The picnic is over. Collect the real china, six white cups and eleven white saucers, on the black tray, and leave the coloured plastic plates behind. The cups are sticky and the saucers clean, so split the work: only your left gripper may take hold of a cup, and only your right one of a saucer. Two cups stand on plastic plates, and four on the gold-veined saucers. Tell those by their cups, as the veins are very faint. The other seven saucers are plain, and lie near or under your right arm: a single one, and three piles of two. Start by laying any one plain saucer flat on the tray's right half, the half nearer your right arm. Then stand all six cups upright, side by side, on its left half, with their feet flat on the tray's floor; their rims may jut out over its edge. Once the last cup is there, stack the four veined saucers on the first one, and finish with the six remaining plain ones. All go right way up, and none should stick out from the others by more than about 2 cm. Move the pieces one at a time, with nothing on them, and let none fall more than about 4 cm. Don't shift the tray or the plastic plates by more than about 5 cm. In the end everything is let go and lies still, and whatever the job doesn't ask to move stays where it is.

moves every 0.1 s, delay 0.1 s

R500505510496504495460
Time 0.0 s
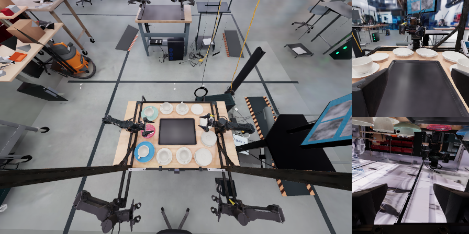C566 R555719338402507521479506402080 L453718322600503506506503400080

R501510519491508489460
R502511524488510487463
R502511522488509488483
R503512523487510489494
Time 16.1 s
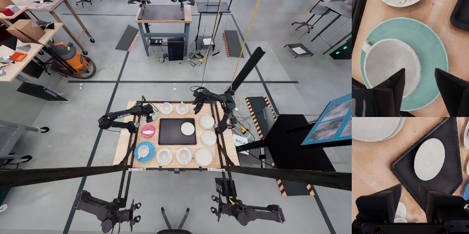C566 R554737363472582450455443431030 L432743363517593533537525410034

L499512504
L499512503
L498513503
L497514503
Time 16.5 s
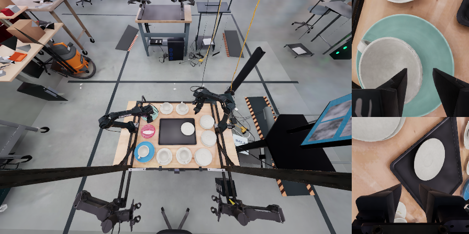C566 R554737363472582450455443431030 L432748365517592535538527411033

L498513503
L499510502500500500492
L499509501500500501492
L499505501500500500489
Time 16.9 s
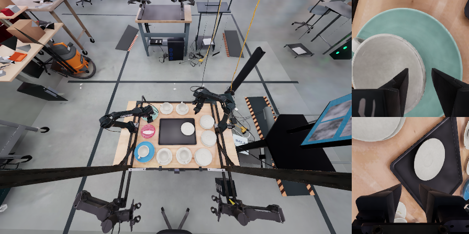C566 R554737363472582450455443431030 L431752366517592535538526411026

L499503501500500500493
L499501500500500500478
L500501499500500500481
L500501499500500500492
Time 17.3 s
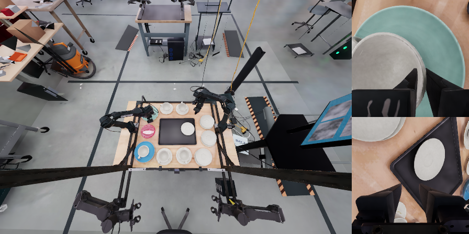C566 R554737363472582450455443431030 L431753366517592535538527411006

L500500500500501500495
L499500500499500500495
L500500500500500500495
L501496500
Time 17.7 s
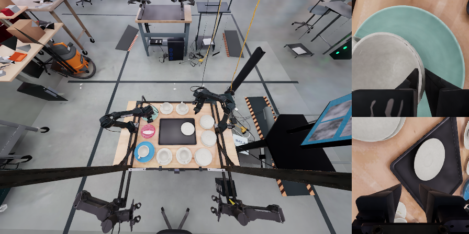C566 R554737363472582450455443431030 L431753366517592535538526411006

L500492500
L500477500
L500465501
L501475501
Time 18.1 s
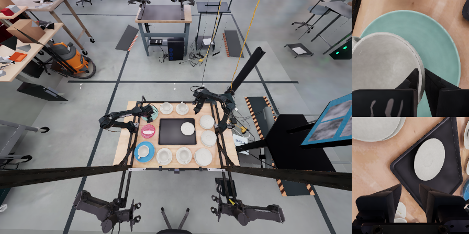C566 R554737363472582450455443431030 L431745366517592534537526411006

L500492501
hold
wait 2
L505497500500501500495
L518495497500504500495
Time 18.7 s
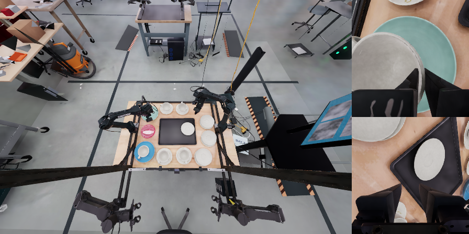C566 R554737363472582450455443431030 L431743366517592534537526411006

L536492492499510500495
L552490485499514500495
L565489475499517500495
L574493462499519500495
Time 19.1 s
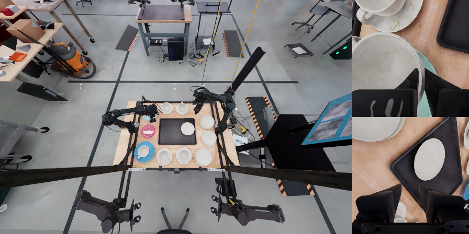C566 R554737363472582450455443431030 L451739360522593530520525405006

L577496450499520500495
L574502438499521501495
L566506429499520500495
L555509426500518500495
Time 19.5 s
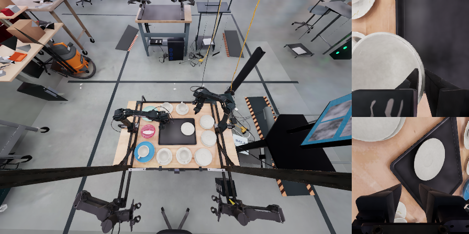C566 R554737363472582450455443431030 L480740337529594521492524403006

L541510431500515500495
L528510445500511501495
L515507466500507500495
L506503486
